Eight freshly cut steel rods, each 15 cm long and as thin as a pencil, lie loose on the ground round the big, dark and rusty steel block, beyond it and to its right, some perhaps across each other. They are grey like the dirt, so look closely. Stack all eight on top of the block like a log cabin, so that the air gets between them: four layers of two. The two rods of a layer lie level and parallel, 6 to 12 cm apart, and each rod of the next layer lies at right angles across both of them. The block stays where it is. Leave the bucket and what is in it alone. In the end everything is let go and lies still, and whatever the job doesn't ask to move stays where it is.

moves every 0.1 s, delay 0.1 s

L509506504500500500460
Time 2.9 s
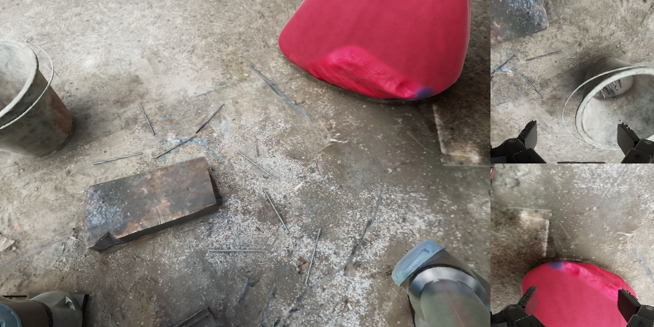C565 R631589325499588548400501496088 L367591324500588547400500500088

L519512508500500500460
L536524515498504501460
L545531519496507502461
L554538522494511503475
L556539523494513504486
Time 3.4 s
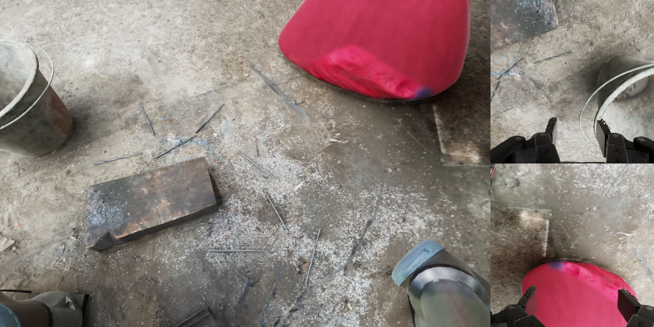C565 R631589325499588548400501496088 L380600330502590544400499506043

L557541523493515505495
L557542523492517505500
L557544522491518505500
L556543522491519505500
L555545522491519506500
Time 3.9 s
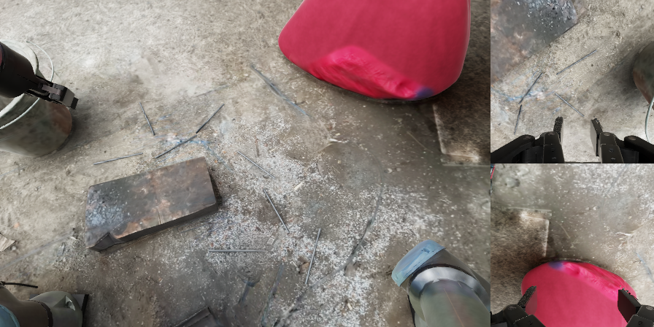C565 R631589325499588548400501496088 L406620340504595531405494531033

L553546522490519506500
L551549520490519505500
L550550520490519505500
L547554518491519505500
L544556518492518505500
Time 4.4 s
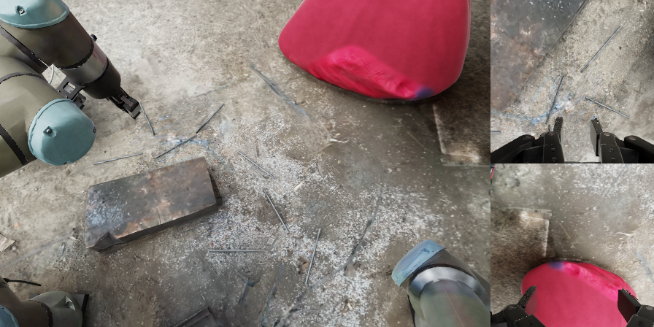C565 R631589325499588548400501496088 L429642350503599515420493559033

L539560515492517505500
L536562515492516504500
L528562511493513504500
L522561509495511503500
L514551505497508502500
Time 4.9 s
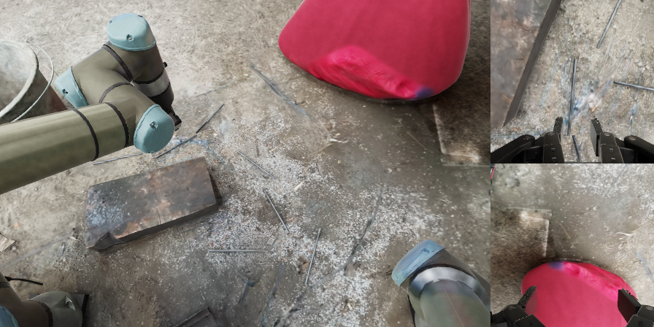C565 R631589325499588548400501496088 L445670356498600502437497578033

L509544504498505501500
L504529501
L502523500
L501510499
L501505500
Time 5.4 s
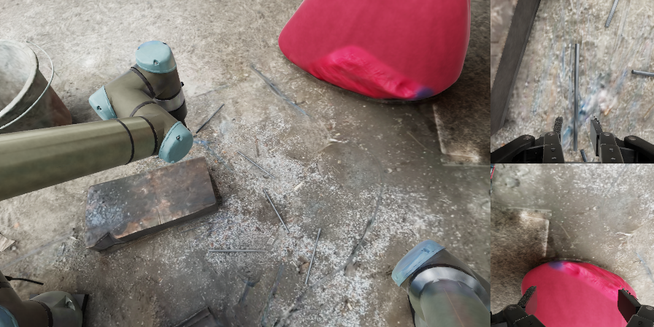C565 R631589325499588548400501496088 L448686358496600500442498581033

hold
hold
hold
L498506498500501500486
L495513497500501500486
L493517496500500500486
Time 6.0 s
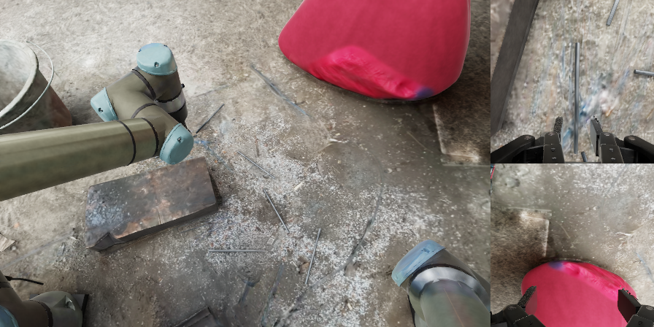C565 R631589325499588548400501496088 L448687357496600500442498582027

L494516497
L495513498
L497511499
L498507500
L499505500
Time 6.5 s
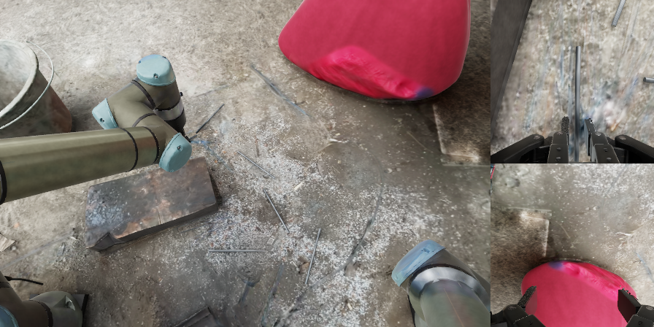C565 R631589325499588548400501496088 L446693356496600500442498582019

L499503500500500500481
L499503499500500500481
L499502499500500500481
L499502500500500500495
L498499498500500500495
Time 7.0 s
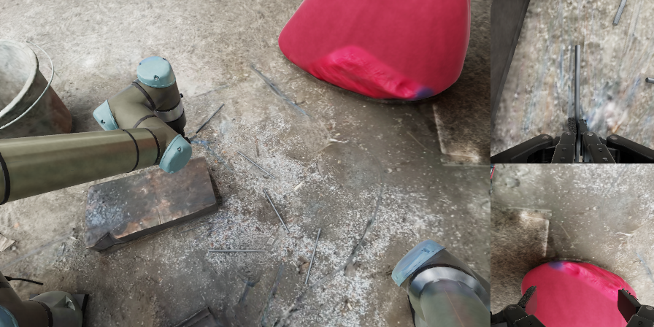C565 R631589325499588548400501496088 L446694356496600500442498582005

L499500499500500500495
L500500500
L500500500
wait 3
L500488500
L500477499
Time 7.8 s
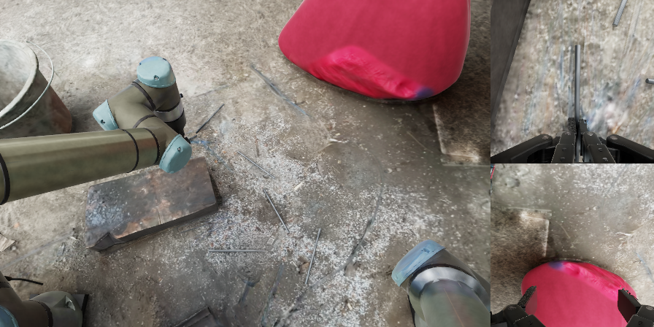C565 R631589325499588548400501496088 L445694356496600500442498582005

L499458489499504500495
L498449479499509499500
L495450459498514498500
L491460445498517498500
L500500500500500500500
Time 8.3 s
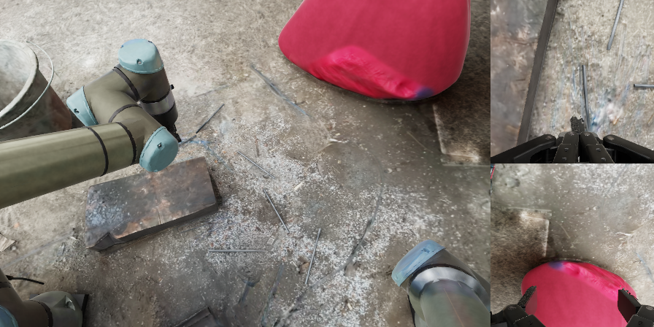C565 R631589325499588548400501496088 L444676346497600498452500588000

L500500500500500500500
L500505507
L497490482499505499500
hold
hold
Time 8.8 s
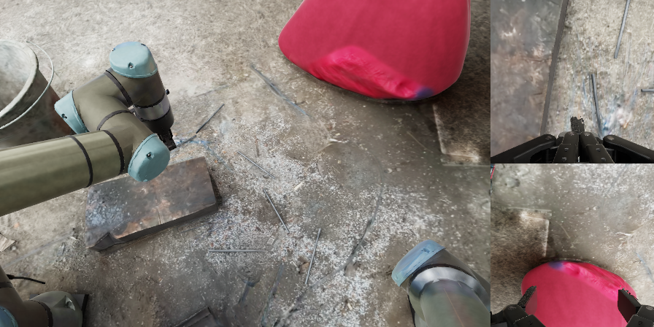C565 R631589325499588548400501496088 L444674343498600498455501589000

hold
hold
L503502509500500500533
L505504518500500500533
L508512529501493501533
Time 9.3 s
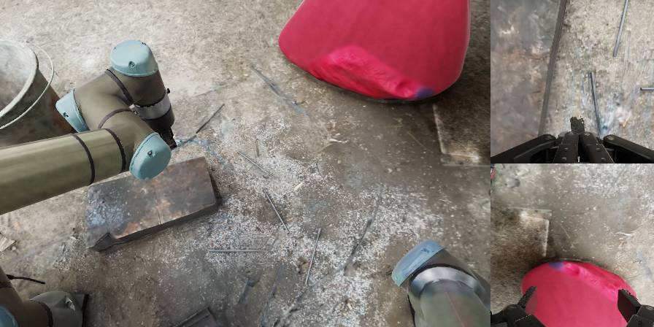C565 R631589325499588548400501496088 L444675345498600498455501589006

L509519533502486502521
L508524528502486502509
L506525520502491501500
L503520510501497500500
L502515507
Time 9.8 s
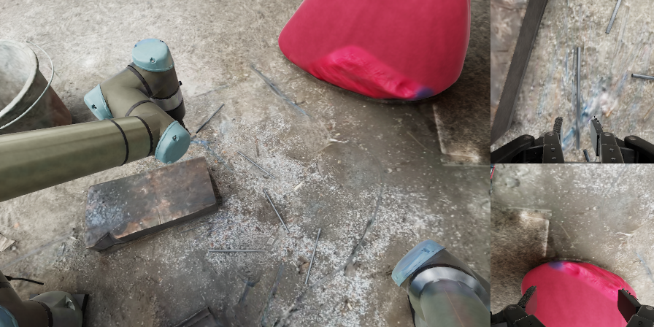C565 R631589325499588548400501496088 L448684356496600500442498581034

L500507502
L500503501
hold
hold
L497506497500500500486
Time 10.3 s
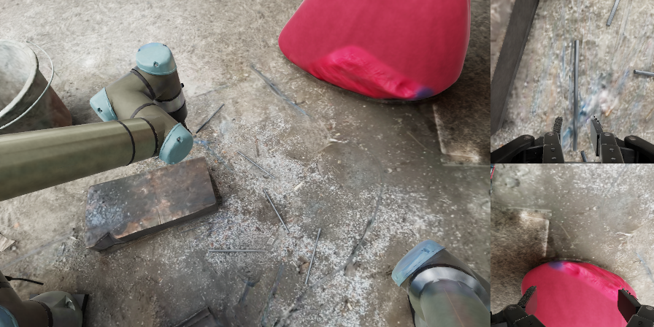C565 R631589325499588548400501496088 L448686358497600500442498581034

L494512496500500500486
L492516494500500500486
L493516495
L495513496
L497511498
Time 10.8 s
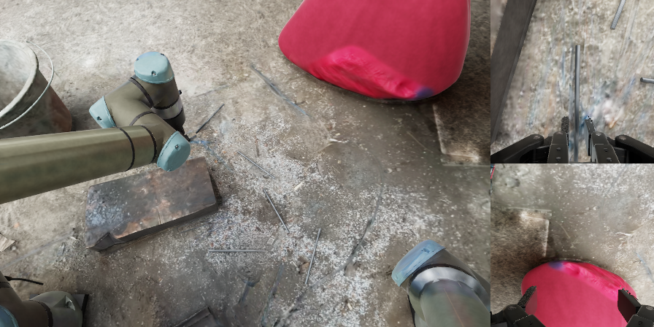C565 R631589325499588548400501496088 L446691356497600500442498581019

L498507499
L499506499
L499504499499501500481
L499503499499501500481
L499501499500500500481
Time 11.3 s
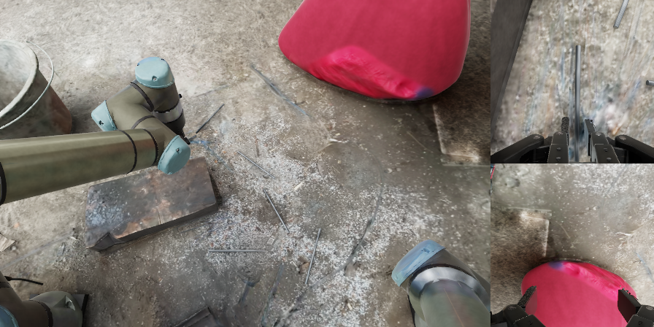C565 R631589325499588548400501496088 L445694355497600500442498582012

L500500500500500500494
L500500500500500500495
L500500500500500500495
hold
hold
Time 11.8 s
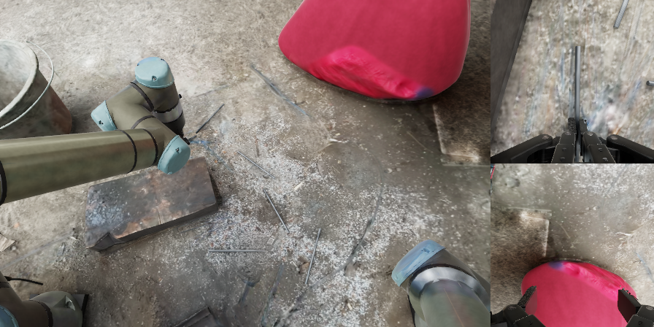C565 R631589325499588548400501496088 L445694355497600500442498581006

hold
hold
L500489499
L500478499
L499458490499505500495
L499448481499509499495
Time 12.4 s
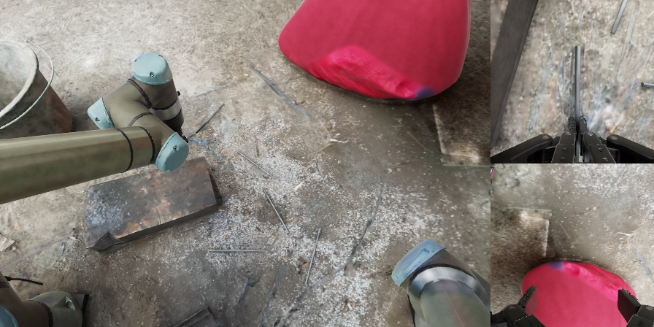C565 R631589325499588548400501496088 L445689355497600500442498582006

L496449460499514498495
L493460446498516498495
L491476436498517499495
L492487437498515499495
L493503447499510499495
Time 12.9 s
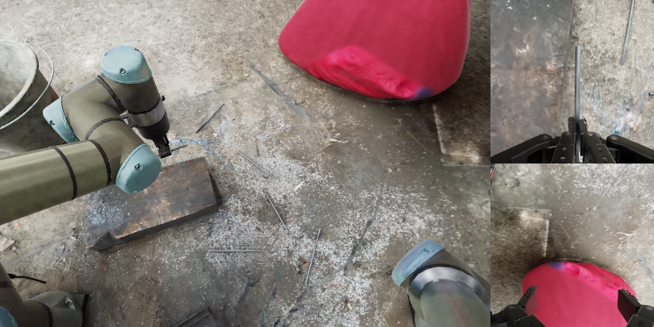C565 R631589325499588548400501496088 L442672334498600497462502592006

L495510459499506499495
L497516478
L499515490
L501512499
L501509499
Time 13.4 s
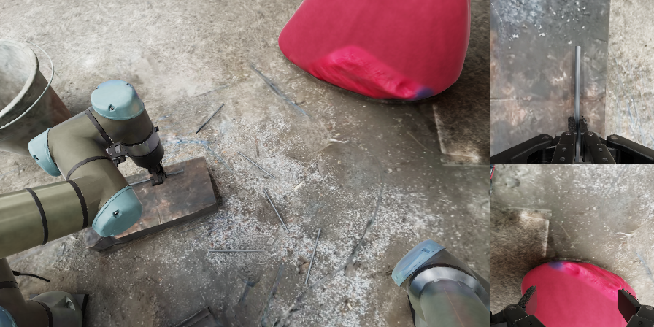C565 R631589325499588548400501496088 L440677320498600496469503595006

L501504499
L500502500
hold
hold
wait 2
L500500500500500499514
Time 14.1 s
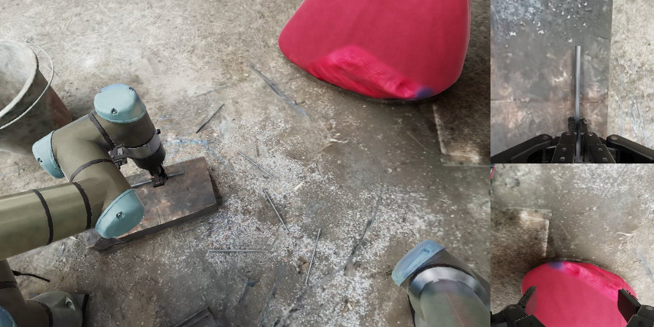C565 R631589325499588548400501496088 L440678320498600496469503595006

L500500500500500499514
L497489502500500500528
L495478504500500500519
L476475518501501500514
L458482530502502500500
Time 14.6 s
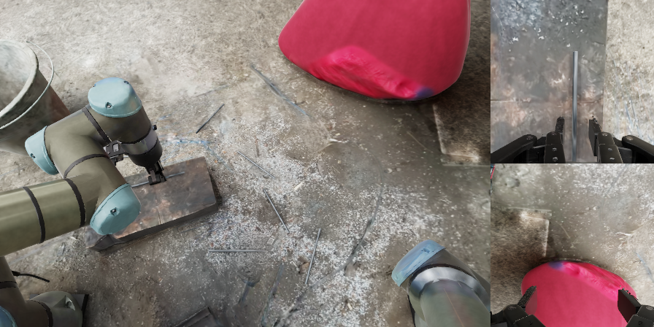C565 R631589325499588548400501496088 L438674321499600496469503595032

L442494541503502500500
L440502543503502500500
L444515540503502499500
L449522536503502500500
L463529525
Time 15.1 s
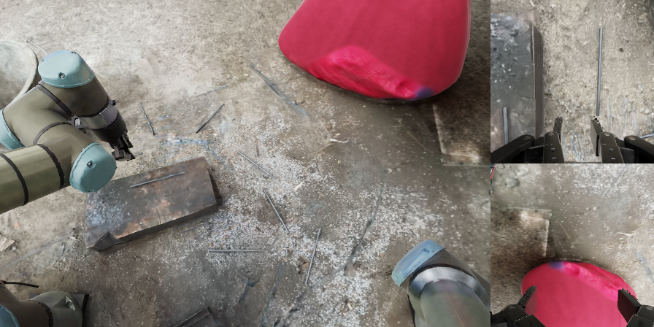C565 R631589325499588548400501496088 L414674338499600500472499596033

L474531517
L488526508
L493520504
L498510501
L499505500
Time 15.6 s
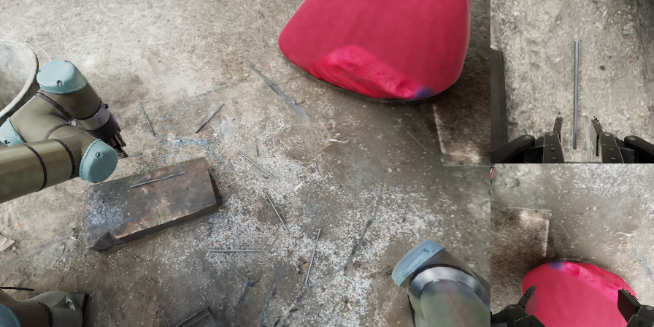C565 R631589325499588548400501496088 L405685344499600502473498596033

hold
hold
L497507499500501500486
L494513498500501500486
L492516497500501500486
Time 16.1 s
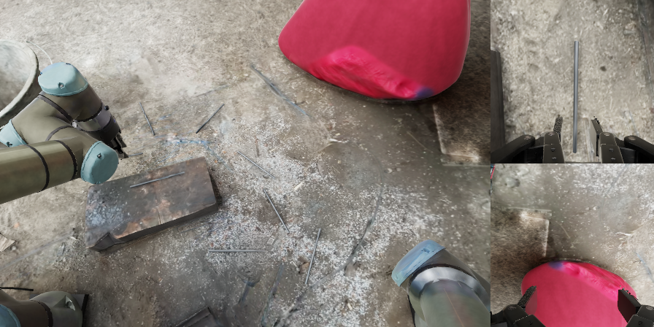C565 R631589325499588548400501496088 L404687344499600502474498596027

L493515498
L495512499
L497510499
L499506499
L499505500
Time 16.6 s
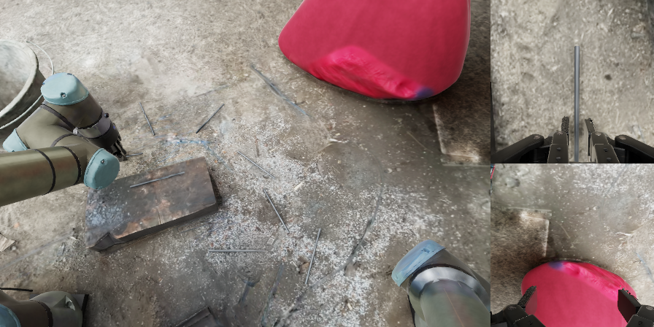C565 R631589325499588548400501496088 L402693343499600502474498597019

L500503500500500500481
L500503500500500500481
L500501500500500499481
L500501500500500500495
L500501499500500500495
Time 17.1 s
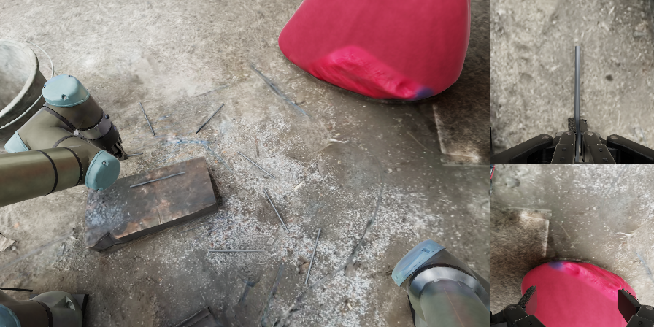C565 R631589325499588548400501496088 L402694344499600502474498597006

L500501499500500500495
L500500500
L500500500
L499499499
hold
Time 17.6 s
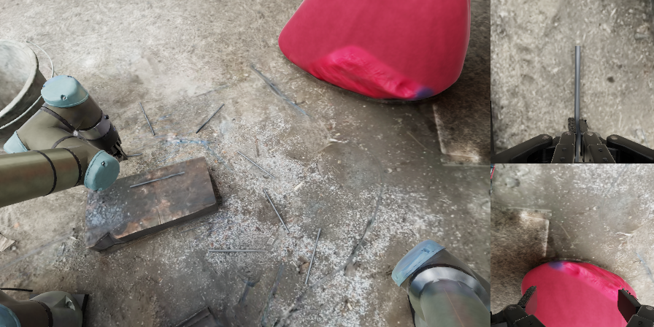C565 R631589325499588548400501496088 L402694343499600502474498597006

hold
hold
L501487500
L501476499
L510458492
L519450483499499500495
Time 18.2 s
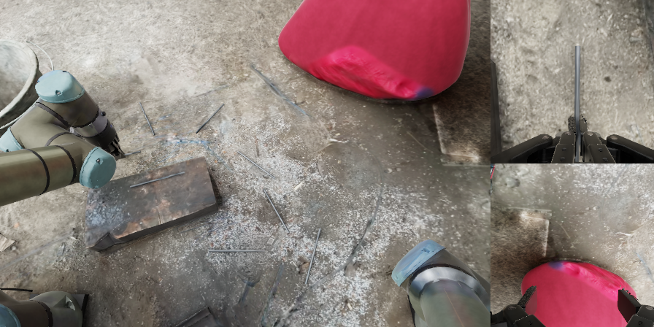C565 R631589325499588548400501496088 L402688342499600501474498597006

L534451470
L541459461499498500495
L549472453499498500495
L550479451498498500495
L552489448
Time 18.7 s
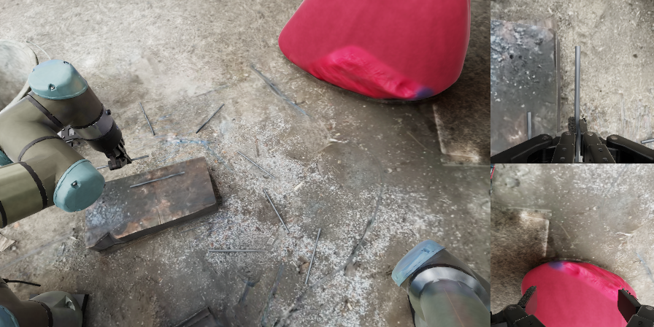C565 R631589325499588548400501496088 L418670327499600500472500596006

L552493448498499500495
L550501449
L548506453498498500495
L538514462
L530519471
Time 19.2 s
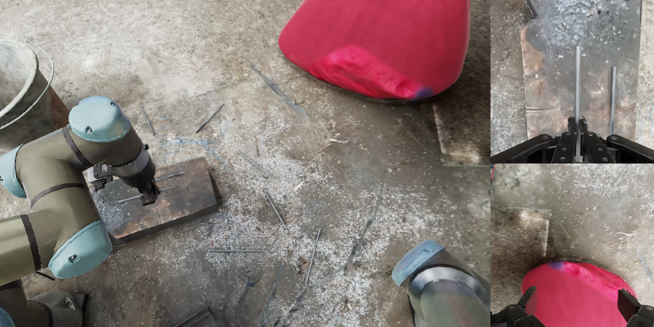C565 R631589325499588548400501496088 L441669305499600497470502595006

L515521484
L507518492
L500513499
L501509499
L501505499
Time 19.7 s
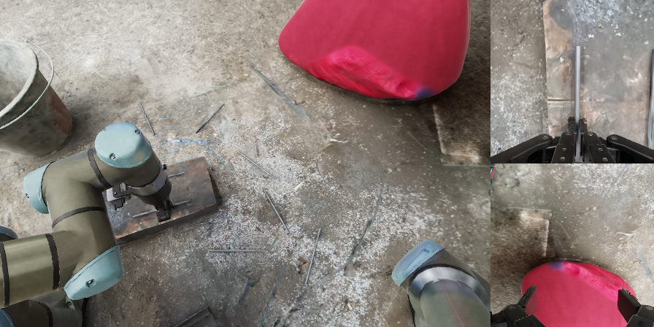C565 R631589325499588548400501496088 L447677299499600497469503595006

L500502499
hold
hold
hold
L500500500500500500514
L500499500500500500514
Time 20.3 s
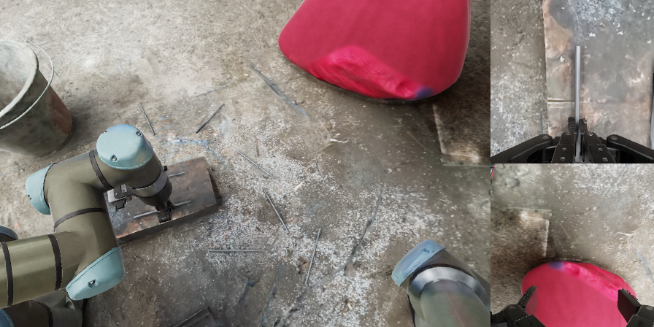C565 R631589325499588548400501496088 L447678299499600497469503595006

L502490499500500500528
L505480498500500500519
L524475490499502500514
L540477482499504500500
L556484474498508500500
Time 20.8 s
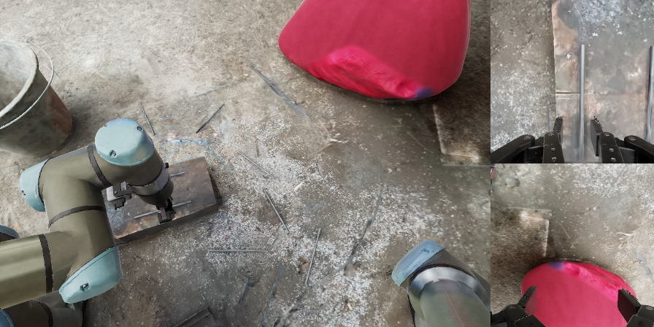C565 R631589325499588548400501496088 L452671297499600496471503595033

L559490472497509500500
L563498470496511500500
L562503470496511500500
L561512471497512500500
L560518472497511500500
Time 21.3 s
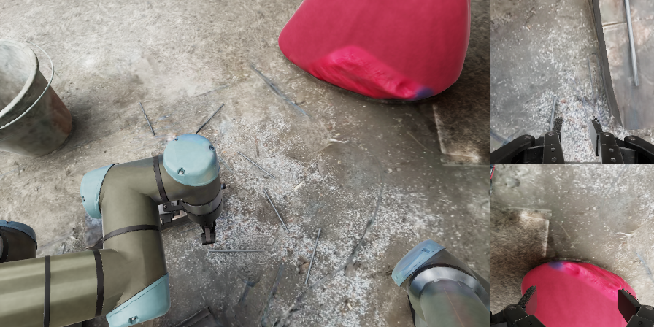C565 R631589325499588548400501496088 L479669284498600491486508599033

L550528476497509500500
L541534480497507500500
L525536488499505500500
L517534493499503500500
L507525497
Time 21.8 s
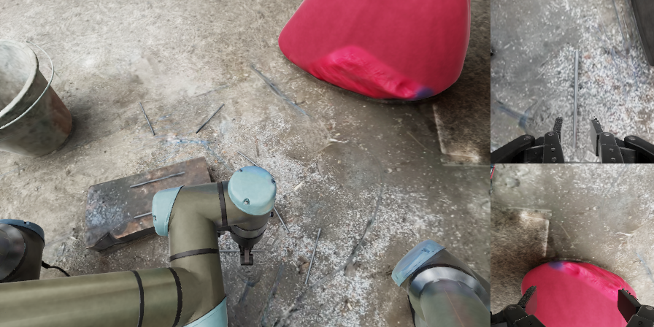C565 R631589325499588548400501496088 L498682275497599488498512599033

L503519498
L500509500
L500505500
hold
hold
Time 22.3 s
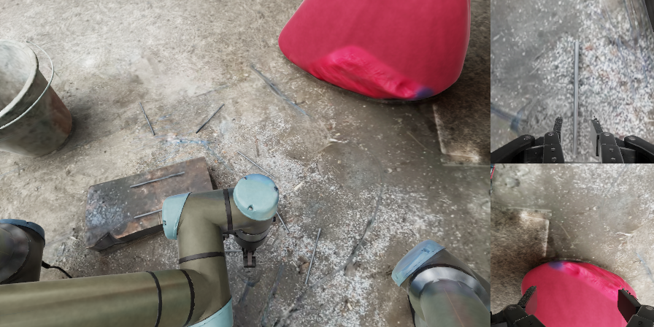C565 R631589325499588548400501496088 L499688274496599488498512599033

L497506499501500500486
L494511498502501499486
L492514498502501498486
L493512498
L495510498
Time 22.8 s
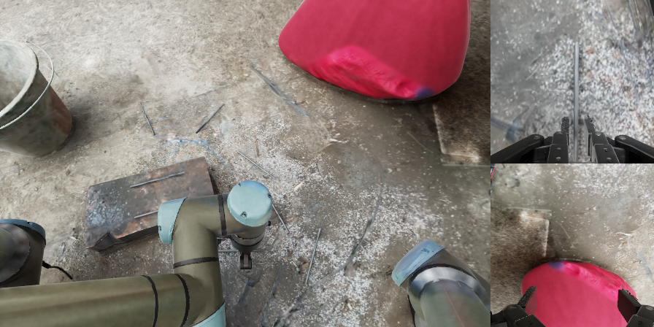C565 R631589325499588548400501496088 L497691274498599489499511599019

L497509498
L499507499
L500505500
L500503500500500500481
L500503500500500500481
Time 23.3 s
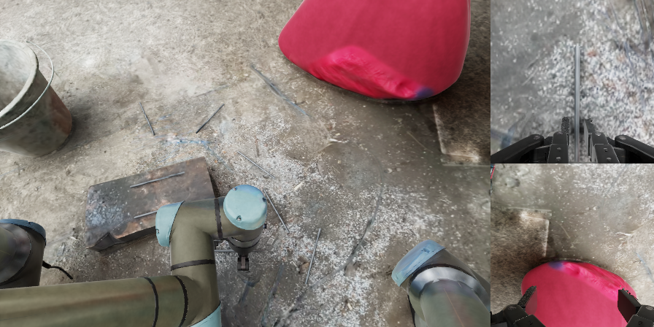C565 R631589325499588548400501496088 L496695273498599489500511599019

L500502500500500500481
L500501500500500500494
L498498500500500500494
L499498500500500500494
hold
hold
